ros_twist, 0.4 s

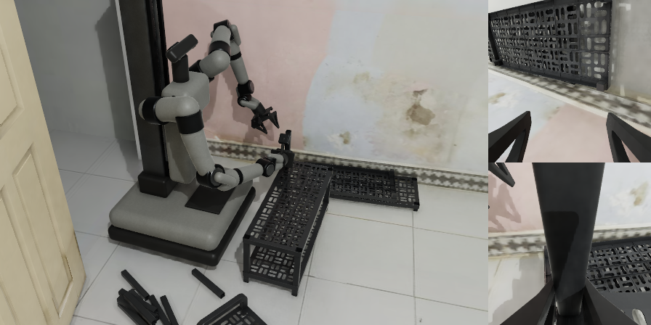R 321 297 271, 1 96 -29, 100 -1 0, 22. L 202 459 284, 58 3 -81, -81 -3 -58, 66. Camera 732 -1462 1451, -27 78 -56, 94 33 0

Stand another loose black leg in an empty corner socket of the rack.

right_twist: {linear: {x: -0.001, y: -0.002, z: -0.005}, angular: {x: 0.00, y: 0.00, z: 0.00}}
right_gripper: {position: 0.045}
left_twist: {linear: {x: 0.000, y: 0.000, z: 0.000}, angular: {x: 0.00, y: 0.00, z: 0.00}}
left_gripper: {position: 0.066}
